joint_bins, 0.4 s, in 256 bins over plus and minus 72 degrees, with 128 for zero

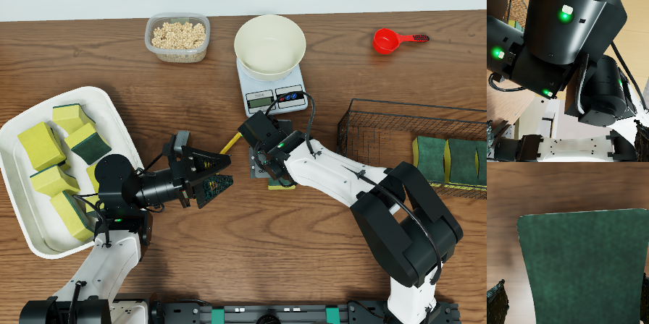R joints 41 113 69 -31 13 37, 338 -20 35, 34 0 -94, 1 -100 1, 78. L joints 0 72 20 46 76 -88, 253 85 224, 25 -97 -4, 9 -2 100, 82. Camera 17 26 915, 34 3 -94, -1 -100 -4

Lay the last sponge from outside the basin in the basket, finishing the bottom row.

128 128 127 129 128 128 184 128 128 128 128 128 128 226
